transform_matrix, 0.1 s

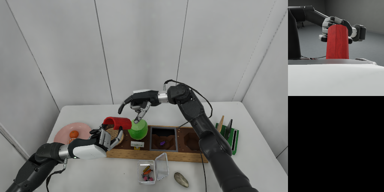R 482 93 297, -80 59 -9, 60 80 -2, 71, tips -63 107 176, -56 200 165, -41 122 106, -58 127 97, -85 124 93. L 417 148 312, 88 -46 11, -47 -87 14, 57, tips -4 114 189, -5 191 182, 5 124 115, 24 129 113, 45 130 116. Camera 13 36 834, 74 -1 -68, -2 -100 -1
right matrix: -0.060 0.597 -0.800 0.482 0.073 0.802 0.593 0.093 0.996 -0.023 -0.092 0.297; gripper: 0.071; thumb: -0.063 0.107 0.176; index: -0.056 0.200 0.165; middle: -0.041 0.122 0.106; ring: -0.058 0.127 0.097; little: -0.085 0.124 0.093
left matrix: -0.030 -0.473 0.880 0.417 0.178 -0.869 -0.461 0.148 0.984 0.143 0.110 0.312; gripper: 0.057; thumb: -0.004 0.114 0.189; index: -0.005 0.191 0.182; middle: 0.005 0.124 0.115; ring: 0.024 0.129 0.113; little: 0.045 0.130 0.116

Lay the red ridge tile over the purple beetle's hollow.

right matrix: -0.071 0.606 -0.792 0.485 0.089 0.795 0.600 0.091 0.994 -0.028 -0.110 0.296; gripper: 0.077; index: -0.056 0.199 0.165
left matrix: -0.030 -0.476 0.879 0.417 0.177 -0.868 -0.464 0.149 0.984 0.142 0.110 0.313; gripper: 0.011
